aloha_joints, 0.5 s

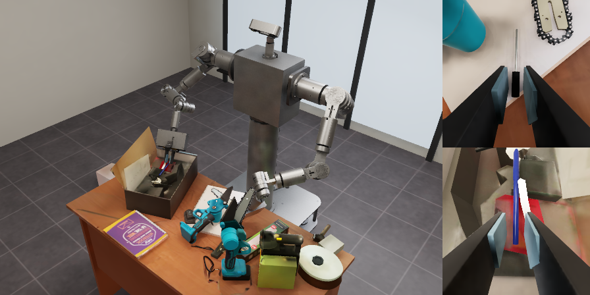R joints 131 -59 17 109 21 -68 -129, 431 -266 106, 53 25 -81, 42 -91 0, 20. L joints -128 -79 144 -62 -65 67 77, 463 210 33, -6 -51 -86, -96 26 -9, 16. Camera 1501 1045 1330, -62 -55 -56, -67 75 0
[-2.240, -1.372, 2.508, -1.080, -1.141, 1.174, 1.341, 0.20, 2.286, -1.030, 0.296, 1.910, 0.365, -1.190, -2.256, 0.25]

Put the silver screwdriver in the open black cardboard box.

[-2.331, -1.478, 2.520, -0.846, -1.159, 1.244, 1.419, 0.00, 2.286, -1.030, 0.296, 1.910, 0.365, -1.190, -2.257, 0.26]
